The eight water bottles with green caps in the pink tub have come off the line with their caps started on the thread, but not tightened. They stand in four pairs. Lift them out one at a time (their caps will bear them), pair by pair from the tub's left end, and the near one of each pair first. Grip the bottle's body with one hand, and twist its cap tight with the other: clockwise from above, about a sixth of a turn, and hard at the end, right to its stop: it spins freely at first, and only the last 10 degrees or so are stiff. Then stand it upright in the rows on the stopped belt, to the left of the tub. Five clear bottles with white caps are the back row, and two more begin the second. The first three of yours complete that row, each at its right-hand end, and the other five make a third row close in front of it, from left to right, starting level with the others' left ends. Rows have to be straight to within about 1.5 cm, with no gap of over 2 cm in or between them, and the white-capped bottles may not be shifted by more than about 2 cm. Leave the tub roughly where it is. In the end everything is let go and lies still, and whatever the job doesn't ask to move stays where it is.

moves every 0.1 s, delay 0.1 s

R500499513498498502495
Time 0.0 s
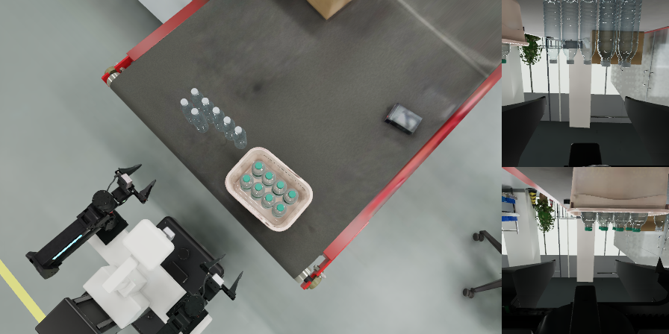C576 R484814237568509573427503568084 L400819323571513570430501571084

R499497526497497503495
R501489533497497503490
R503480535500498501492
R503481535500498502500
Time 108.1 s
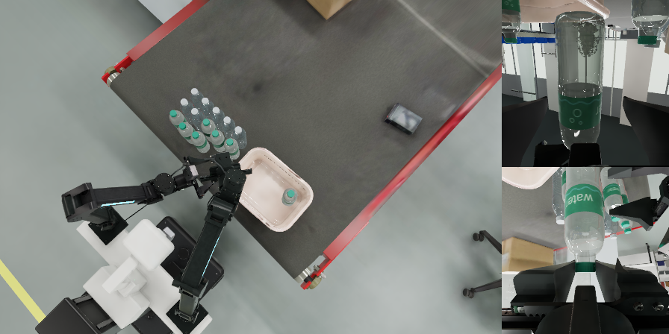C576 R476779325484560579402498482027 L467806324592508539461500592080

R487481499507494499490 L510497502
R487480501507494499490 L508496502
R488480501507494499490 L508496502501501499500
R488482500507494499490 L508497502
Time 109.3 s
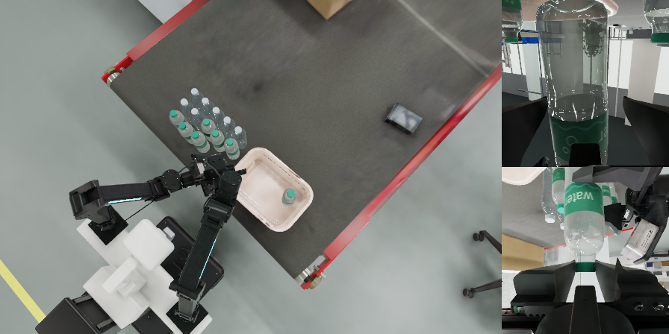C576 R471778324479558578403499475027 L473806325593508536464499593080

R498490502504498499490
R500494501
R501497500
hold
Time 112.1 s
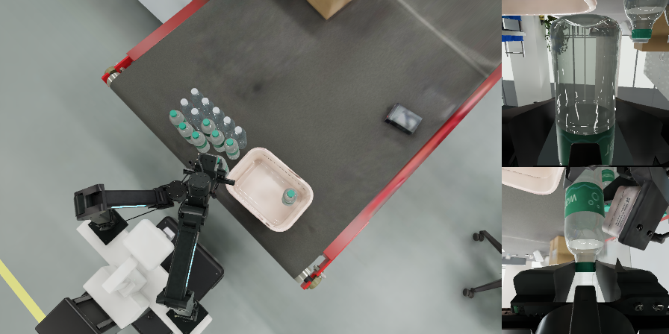C576 R470774324523555580404502527027 L473804326580506559441499581057

R503501500500520501490 L498503502500490501490
R504501500501521501490 L497503503501489502490
R503501500502517501490 L496503503501490502490
R503501500502514501490 L497503502501492502490
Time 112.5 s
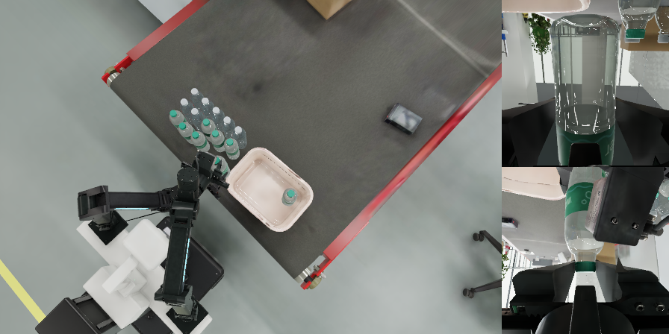C576 R470774324539556573411503545028 L473804326574506567433500574057

R502501500501509501490 L498502502501495502490
R502501500501507501490 L498502501500498502490
R502501499501505500490 L498502501
R502501499501504500490 L498502501
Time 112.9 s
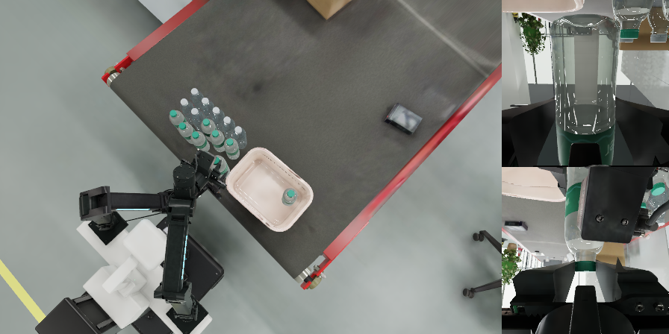C576 R470774324544556571414502551028 L473804326571506570430500571057

R502501500501504500490 L499502500
R502501500501504500490 L499502501
R501501500501503500490 L499502501
L498502501
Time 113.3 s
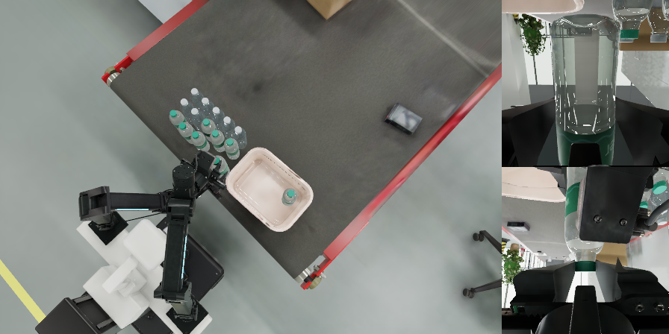C576 R470774324545556570415502553028 L473804326571507570430500572057

L499501501
hold
hold
hold
L500501500501499500528
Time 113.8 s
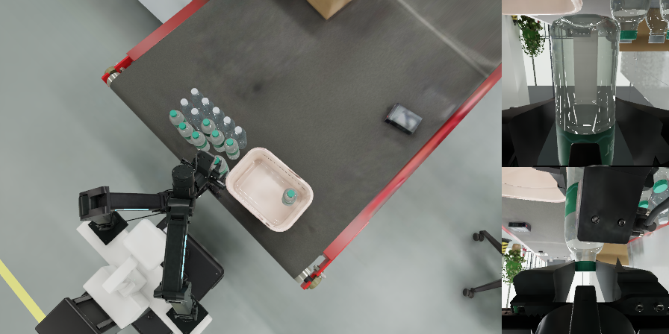C576 R470774324546555570416501554027 L473805327571507570430499571057

L500501500501500500528
L500500499500500500522
R502501499 L501497498500502499505
R502501499 L501498498
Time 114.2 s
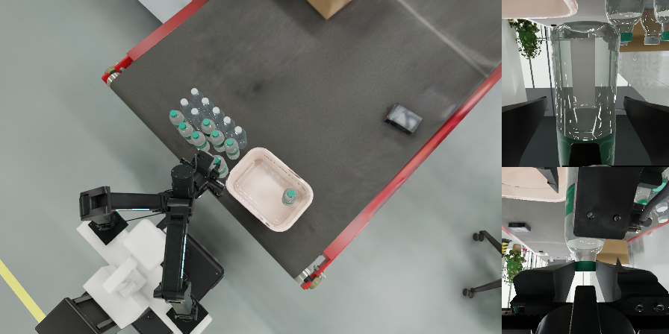C576 R470774324546555570416500554027 L472806327569508572428497570083

R502500499 L501498499
L501498499
R508500509499495499490 L496499495500505499500
R514500518500490500490 L491499491500509499500
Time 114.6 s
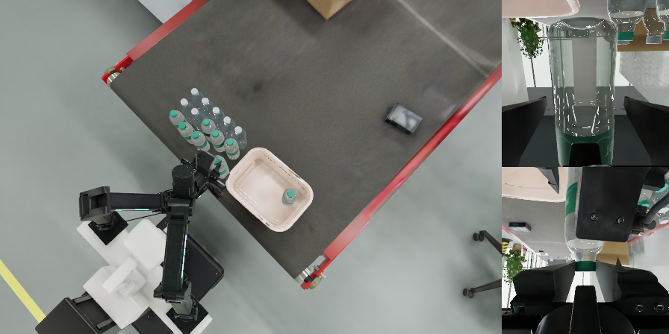C576 R471774325545555570416501554027 L472805326571507570430498571083

R502504525500483500490 L480498493500513499500
R485506527500479500490 L472498496500516499500
R470506526501477501490 L470498507500513499500
R468504524502478501490 L471498515500508500500
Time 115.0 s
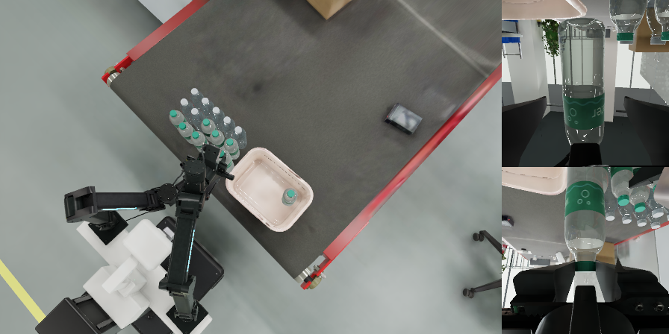C576 R472777332533556576408503538027 L463805325581507558442499581083

R473502520502481500490 L473499517500506500500
R476502519501483500490 L473501518500505501500
R476502519501483501490 L472502518500506501500
R474503518501483501490 L473502518500506501500
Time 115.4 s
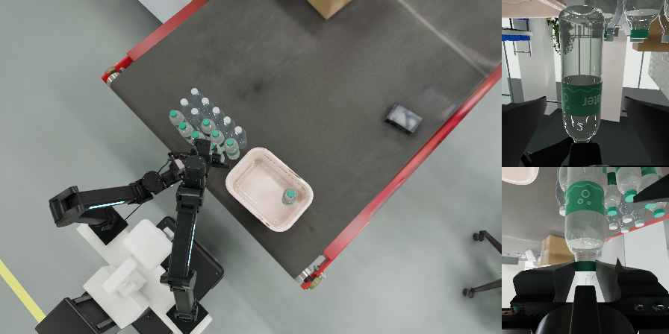C576 R464779339517555582402503518027 L452804333585507553447500585083

R472505517501482501490 L473501518500506501500
R471505517501481501490 L472501518500506501500
R472504516501481501490 L473502516500506501500
R480514510500487501490 L473502516500506501500
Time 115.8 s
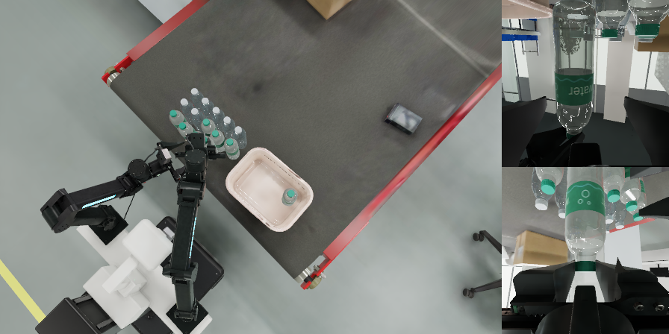C576 R457781345502555584400503500028 L440804341587507548452500588083

R488524504500493502490 L472502518500506501500
R493528502500496502490 L473501517500506500500
R495527502502496501490 L473501517500506500500
R495524503504496501490 L472500518501506500500
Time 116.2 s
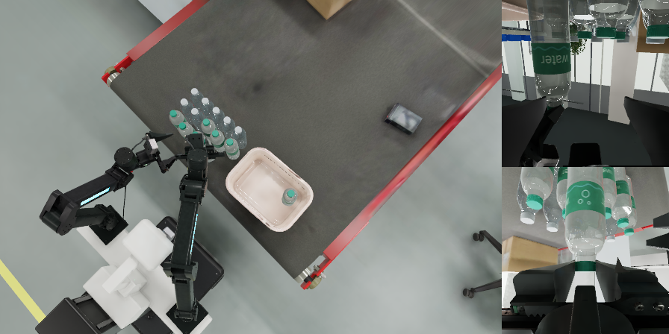C576 R455793346496558581400503494028 L429805349590507544456501590083

R496523504505497501490 L473498517501506500500
R495525504504497502490 L477497514501505500500
R495524504503497502490 L481498511501505500500
R495520503503497502490 L485500509500504500500
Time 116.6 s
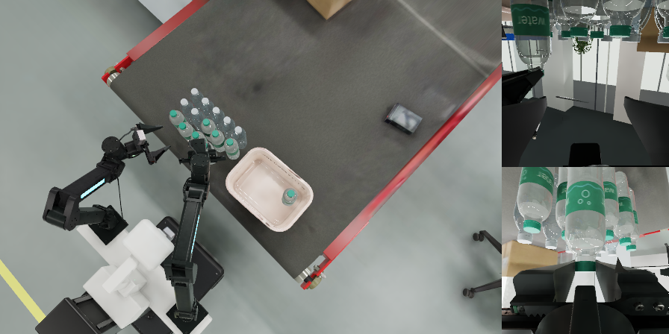C576 R455806346497557582400503494028 L418804356592506539461501592083

R495515504504497502490 L488500508500503500500
R494513504503496502490 L494499504
R494510503502496502490
R494509503502496502490
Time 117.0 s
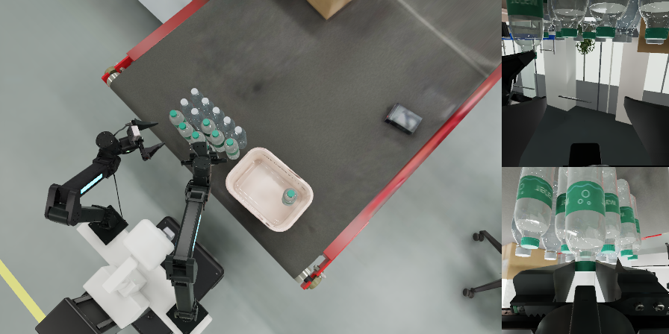C576 R455812346497556583400504494028 L414805359593506537463502593083

R494509502501497502490
R494508502501497502490
R494507502501497502490
R494507503501497502490
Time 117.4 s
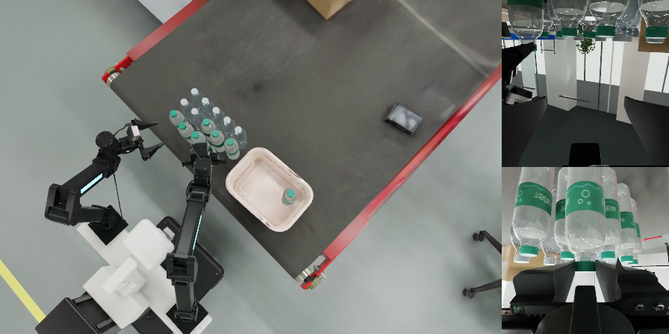C576 R455815346497556583400503494028 L414804359593506537463501593083

R495508502501497502490
R494506502501497502490
R494503502501497502490
R494500502501497502490
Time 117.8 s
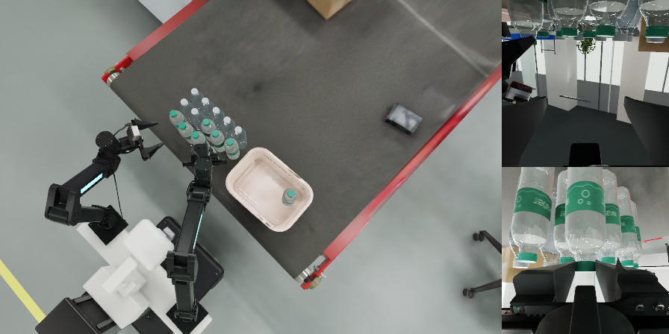C576 R455818347497556583400503494028 L414804359593506537463501593083

R494499502501497502490
R494500501501497502490
R494500501501497502490
R495499501501497502490
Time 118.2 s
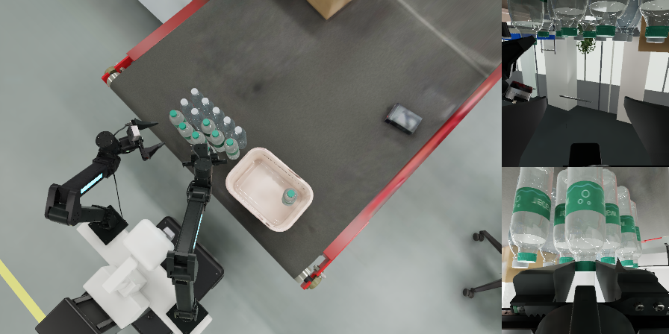C576 R455818347496555583400503493028 L414804359593506537463501593083

R497500501
hold
hold
hold
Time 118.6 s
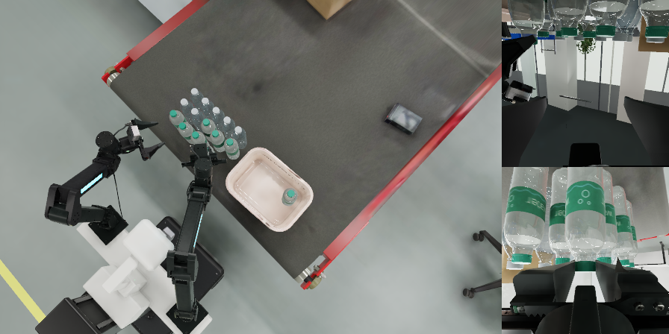C576 R454819347493555583400502491028 L414804359593506537463501593083

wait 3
R503500507
R508502513
R508508511
R506513506
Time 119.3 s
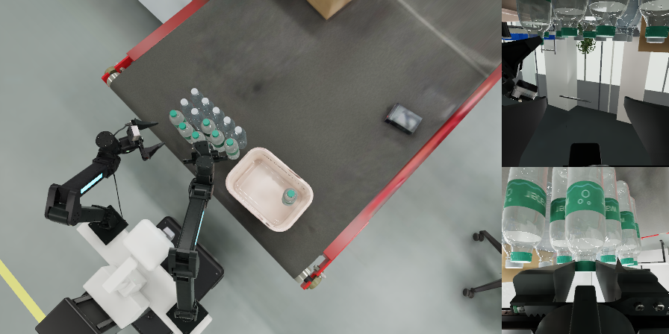C576 R456819350493554584400501491028 L414804359593506537463501593083

R502513503
R500509502
R500504501
R499504500
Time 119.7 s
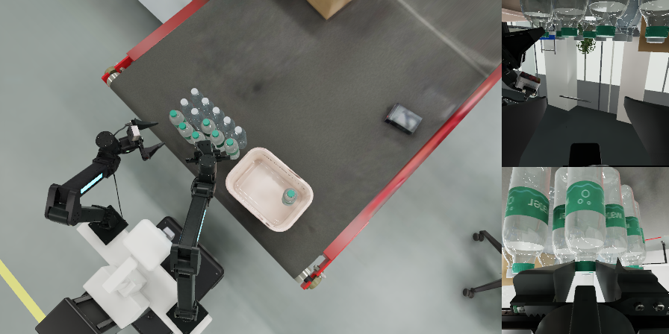C576 R457822351493554584400501491028 L414804359593506537463501593083

R500504500500500499518
R500504500500500499518
R500505499499500499514
R500515494494500500500
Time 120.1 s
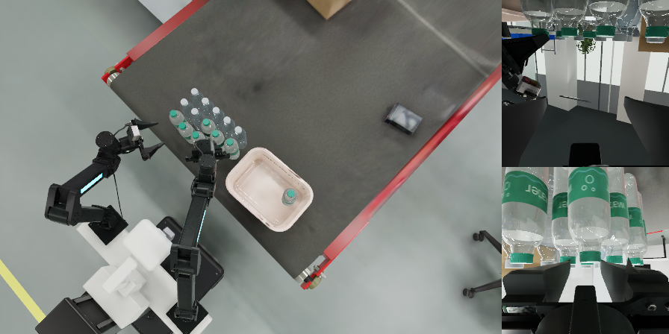C576 R457819353493549587400502491043 L414804359593506537463501593083

R500518493493500500500
R500514495495500500500
R500510497
R500498495
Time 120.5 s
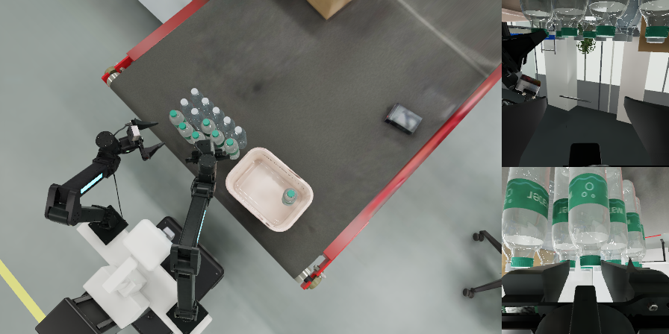C576 R457821352493553585400502490044 L414804359593506537463501593083

R501486492
R512475482500503500500
R522468475501506500500
R531480474501508500500
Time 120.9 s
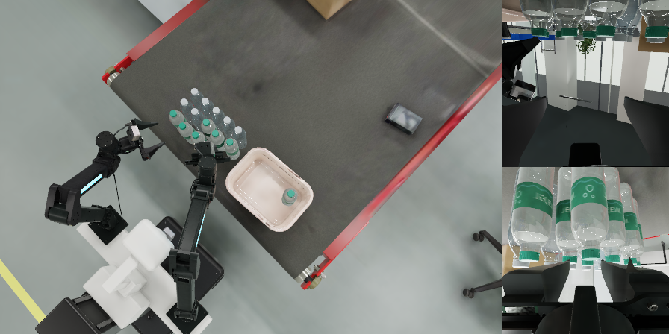C576 R459816347494554584400502492044 L414804359593506537463501593083

R533493476501509501500
R532501478500509501500
R532499478501509500500
R532494479502509500500
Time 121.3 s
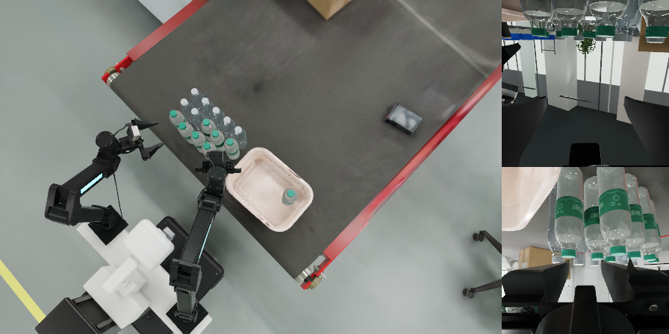C576 R471814338504555583400502503044 L414804359593506537463501593083

R532494480502509500500
R532495479502509500500
R532496478502509500500
R532495479502509500500
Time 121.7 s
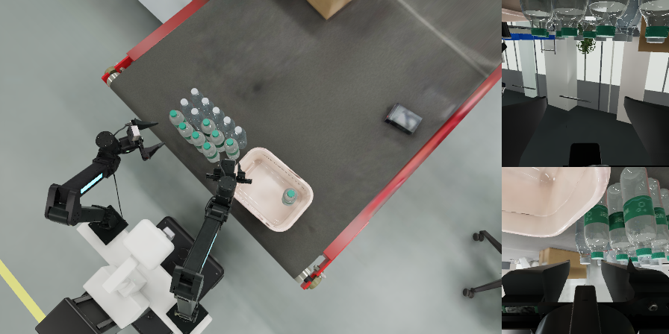C576 R483814330513554583401502514044 L414804359593506537463501593083

R532495479502509500500
R532495478502509501500
R532496478502509501500
R532496478502509500500
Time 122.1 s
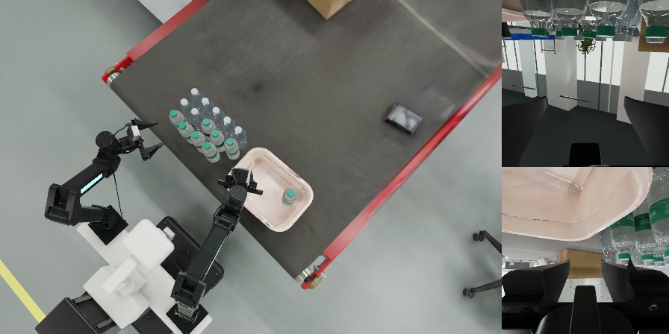C576 R496814321522554581403501526044 L414804359593506537463501593083

R532496478501509500500
R532495478501509500500
R532496478501509500500
R531497478501509500500
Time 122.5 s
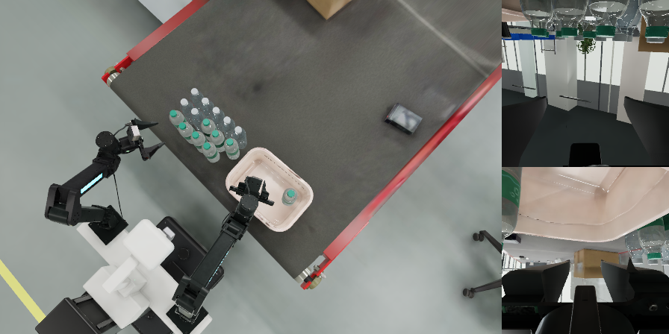C576 R508814313532554578407501537044 L414804359593506537463501593083

R531497478502509500500
R531496478502509500500
R530495479502508500500
R525496482502507500500
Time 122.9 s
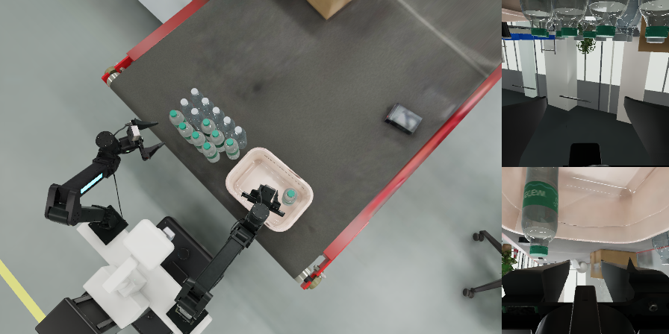C576 R520814305540554574412501547044 L414804359593506537463501593083

R520496486501506499500
R515496490501504499500
R513496491501503500500
R511496493501503500500
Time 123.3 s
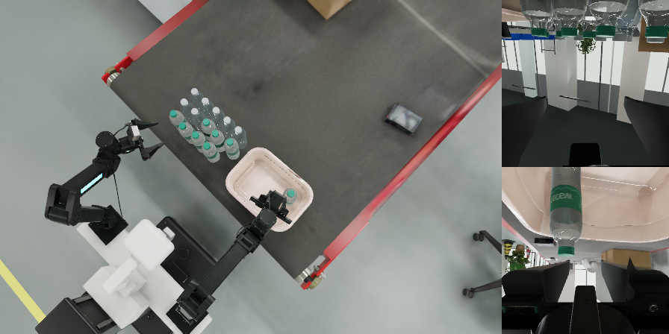C576 R528814299546553571416501554044 L414804359593506537463501593083

R509497495
R507497496501502500500
R508497496
R508496496501502500500
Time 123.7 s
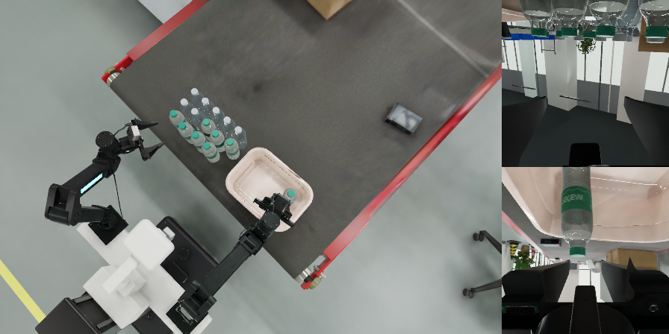C576 R531814297548553569417502556044 L414804359593506537463501593083

R507496496501502500500
R504497497
R503497499
R502497500
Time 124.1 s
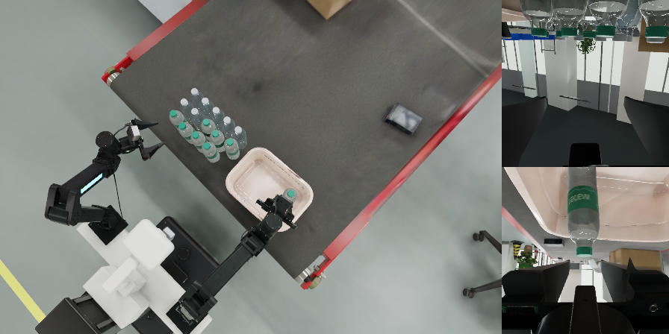C576 R533814295549553569418502557044 L414804359593506537463501593083

R501497500
R501496500
R501496501
R500496501
R500498500
hold
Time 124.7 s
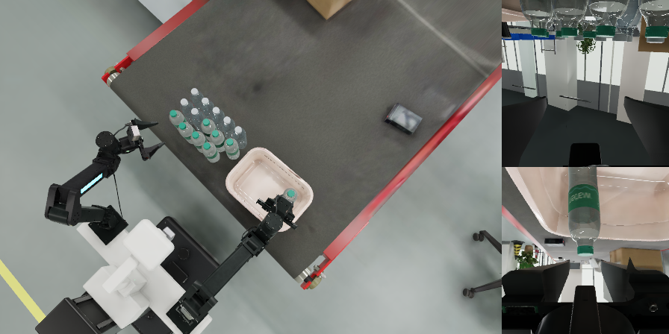C576 R534814295550553569418501558044 L414804359593506537463501593083

hold
R506503509
R512508518
R512514519
R509518516
R507514511
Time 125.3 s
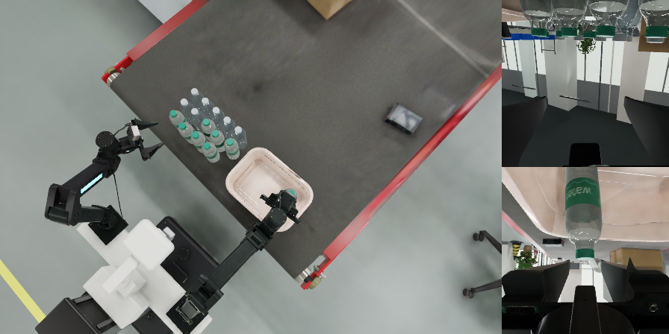C576 R537817301549553569418501557044 L414804359593506537463501593083

R505510507
R503506504
R502504503
R501502502501500499460
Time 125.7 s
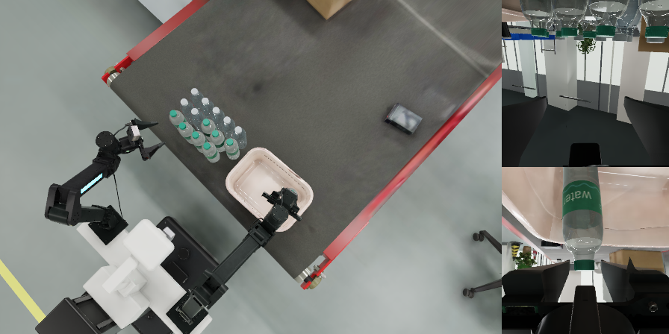C576 R539821303549553569418500557044 L414804359593506537463501593083

R500502502500500499460
R500502501500500500470
R499503501500500500474
R499503501500500500474
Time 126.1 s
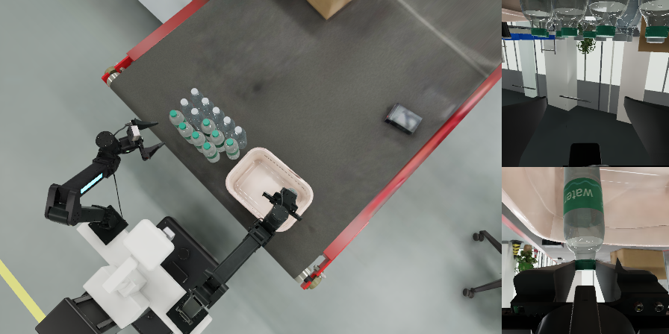C576 R539820303550552569418501558027 L414804359593506537463501593083

R500503501500500500474
R499493501 L505500496
R498483500 L511500493
R490472503499498500490 L516500488
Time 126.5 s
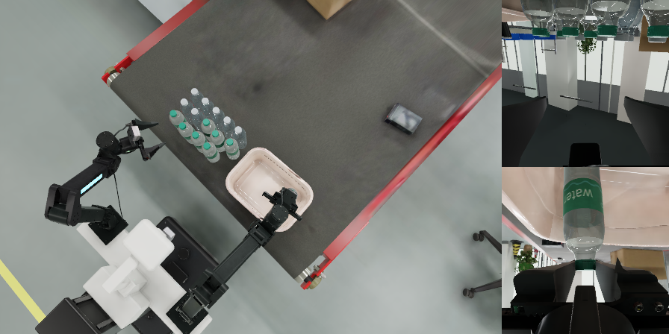C576 R539820303549553569418501558027 L415804358593506536464501593083

R484462506501496499490 L518501487
R484453510503494497490 L518501488
R484445512505493496490 L518501488
R484441513506493494490 L519501487
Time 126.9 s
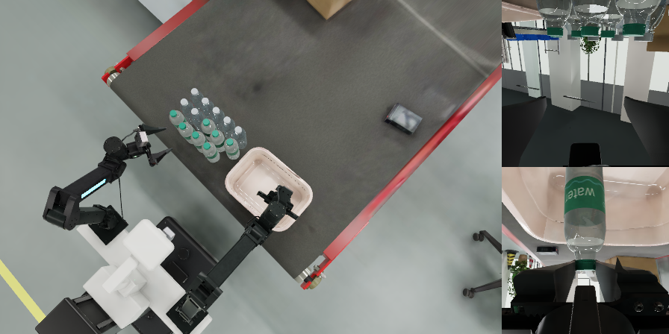C576 R533816304543560567416499554027 L423804352594506535465500594083

R483441513507493494490 L520501486
R490454509506495495490 L512501492
R488456509505494496490 L512500492
R485453509504494496490 L516500489
